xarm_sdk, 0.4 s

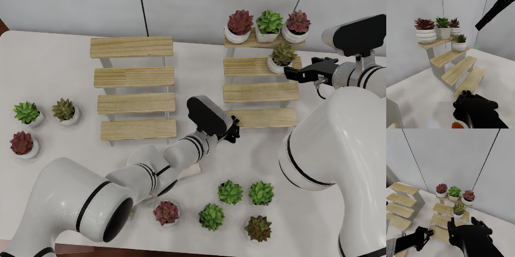R 513 -256 228, 61 22 -77, 34 -94 0, 61. L 453 -124 55, 55 -54 -64, -70 -71 0, 7. Camera 150 -3 850, 34 -2 -94, -1 -100 2
right.set_servo_cartesian([513.2, -255.7, 228.1, 179.9, -40.0, 19.8])
right.set_gripper_position(810)
left.set_servo_cartesian([453.0, -124.0, 55.5, -179.6, -50.3, -45.0])
left.set_gripper_position(87)

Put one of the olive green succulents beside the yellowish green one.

right.set_servo_cartesian([514.7, -253.7, 230.2, 180.1, -40.2, 19.9])
right.set_gripper_position(822)
left.set_servo_cartesian([447.4, -120.5, 48.7, -179.8, -49.0, -44.9])
left.set_gripper_position(92)
